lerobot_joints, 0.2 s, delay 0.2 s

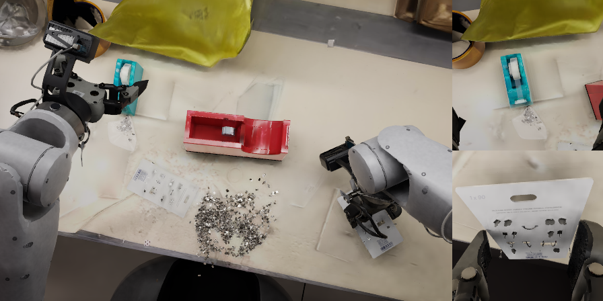R joints -3 -47 -25 -92 -2 18 77, 309 -266 44, -28 -20 -94, 58 -81 0, 69. L joints 90 -84 -93 -126 79 -7 -64, 452 245 215, 79 -11 -60, -14 -99 -1, 121. Camera 233 4 926, 17 3 -99, 19 -98 0
{"right_j1.pos": -3.1, "right_j2.pos": -47.1, "right_j3.pos": -25.4, "right_j4.pos": -91.7, "right_j5.pos": -2.4, "right_j6.pos": 17.8, "right_j7.pos": 77.0, "right_grip.pos": 57, "left_j1.pos": 90.1, "left_j2.pos": -84.5, "left_j3.pos": -93.0, "left_j4.pos": -126.2, "left_j5.pos": 79.0, "left_j6.pos": -6.8, "left_j7.pos": -63.9, "left_grip.pos": 100}

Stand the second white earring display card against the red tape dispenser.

{"right_j1.pos": -2.8, "right_j2.pos": -45.2, "right_j3.pos": -24.5, "right_j4.pos": -94.9, "right_j5.pos": -2.3, "right_j6.pos": 19.8, "right_j7.pos": 74.7, "right_grip.pos": 53, "left_j1.pos": 90.1, "left_j2.pos": -84.5, "left_j3.pos": -93.0, "left_j4.pos": -126.2, "left_j5.pos": 79.0, "left_j6.pos": -6.8, "left_j7.pos": -63.9, "left_grip.pos": 100}
